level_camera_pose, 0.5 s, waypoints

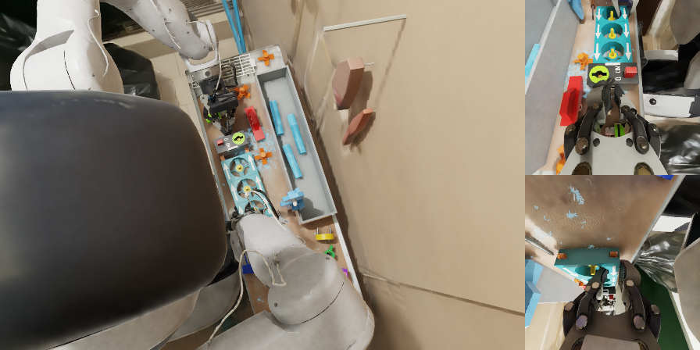R -52 1031 89, -17 94 29, -93 -6 -35, 20. L -97 1012 310, 29 50 -82, -94 0 -33, 0. Camera 1056, 0 98 19, 100 0 0
R487758272483594529407494465020 L476753328529550418406500467000

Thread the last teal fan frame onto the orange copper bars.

R486758275483594530407494465000 L476753328529549418406500467000
